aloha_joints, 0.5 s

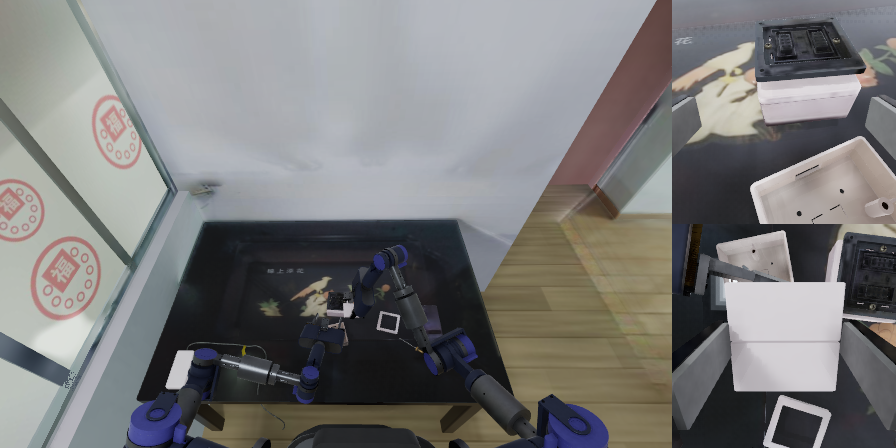R joints 153 -99 -93 -59 18 114 -59, 523 -1 169, -3 30 -96, 100 5 -1, 58. L joints 43 72 2 -99 15 86 -97, 528 91 78, 86 -15 -49, -18 -98 -2, 90. Camera -83 25 1316, 67 3 -74, 1 -100 -3
[0.758, 1.261, 0.032, -1.730, 0.260, 1.502, -1.699, 1.00, 2.672, -1.727, -1.619, -1.026, 0.318, 1.992, -1.035, 0.65]

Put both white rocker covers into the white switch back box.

[0.729, 1.132, -0.020, -1.878, 0.084, 1.427, -1.570, 1.00, 2.626, -1.723, -1.628, -1.019, 0.399, 1.924, -1.075, 0.50]
